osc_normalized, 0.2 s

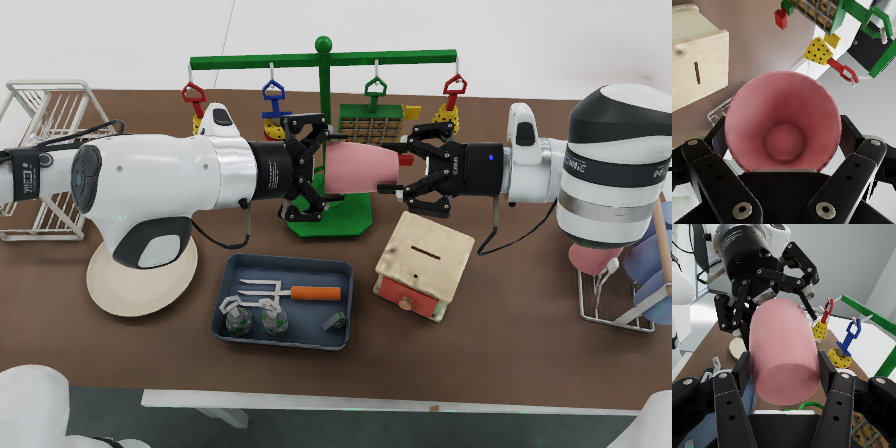R 398 -57 345, 13 98 -17, 97 -9 23, 64. L 402 3 339, 45 -75 -49, 70 -4 71, 87. Camera -14 -2 856, 52 2 -85, 3 -100 0

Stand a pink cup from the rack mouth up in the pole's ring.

[0.000, 0.000, 0.000, 0.000, 0.000, 0.000, 0.46, 0.001, 0.002, 0.004, 0.002, 0.003, 0.004, -0.09]
